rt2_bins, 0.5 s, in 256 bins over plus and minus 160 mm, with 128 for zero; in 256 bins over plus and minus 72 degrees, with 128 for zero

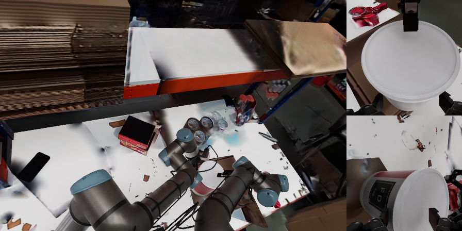R 173 -602 220, 45 46 -76, 54 54 64, 67. L 260 -519 183, -41 -41 -82, -71 71 0, 88. Camera 46 17 1204, 46 -40 -79, -36 -90 25

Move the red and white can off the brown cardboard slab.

0 128 128 136 128 128 128 62 128 128 137 128 128 128 0
